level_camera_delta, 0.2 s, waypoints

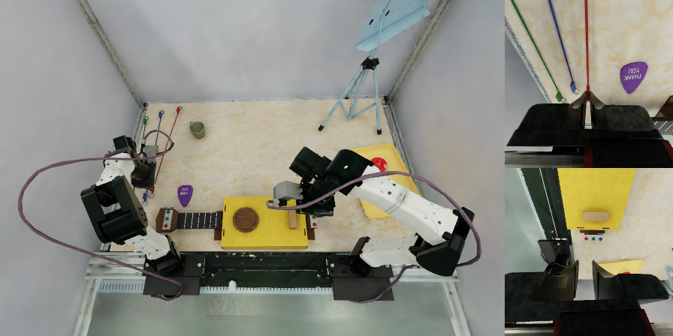R 157 749 281, -20 98 0, 1 1 100, 27. L -418 896 439, 1 96 28, 100 1 -9, 6. Camera 960, -4 87 50, 100 4 0

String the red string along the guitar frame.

R500500500500500500499 L516434483498505499494
